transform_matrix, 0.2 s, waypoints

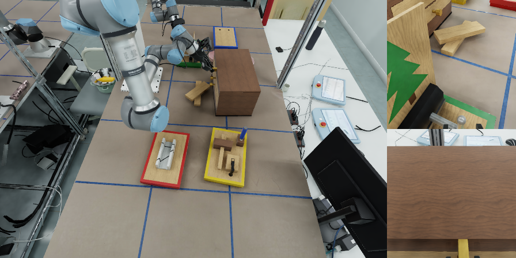R 484 -121 216, 64 5 -76, 7 -100 0, 31. L 265 232 125, 29 -65 -71, -91 -41 0, 36. Camera 415 -1131 1006, -2 57 -82, 100 5 1
right matrix: 0.763 0.070 0.642 0.484 0.051 -0.998 0.047 -0.121 0.644 -0.003 -0.765 0.216; gripper: 0.031
left matrix: 0.291 -0.913 0.287 0.265 -0.643 -0.409 -0.648 0.232 0.709 0.003 -0.706 0.125; gripper: 0.036

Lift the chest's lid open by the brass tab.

right matrix: 0.763 0.069 0.642 0.488 0.051 -0.998 0.047 -0.122 0.644 -0.004 -0.765 0.213; gripper: 0.030
left matrix: 0.290 -0.913 0.287 0.265 -0.642 -0.408 -0.649 0.232 0.709 0.004 -0.705 0.124
